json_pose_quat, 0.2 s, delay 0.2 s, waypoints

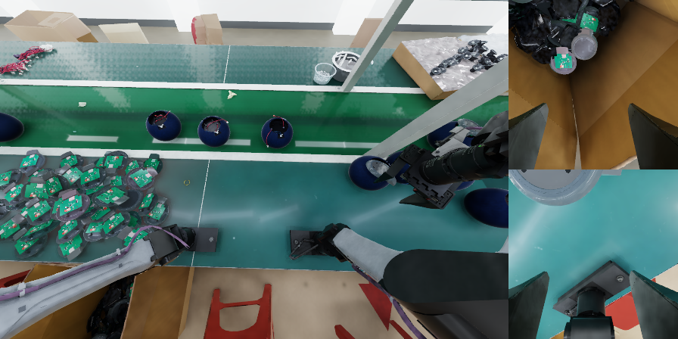R 150 -383 758, 14 -14 -98, -71 -71 0, 76. L -277 616 619, -23 33 -92, 73 68 6, 76. Camera 35 1 1145, 39 1 -92, 3 -100 0
{"right": {"position": [0.150, -0.383, 0.758], "rotation": [0.038, 0.919, -0.381, 0.089], "gripper": 0.076}, "left": {"position": [-0.277, 0.616, 0.619], "rotation": [0.173, -0.382, -0.901, -0.109], "gripper": 0.076}}

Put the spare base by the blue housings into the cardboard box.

{"done": true}
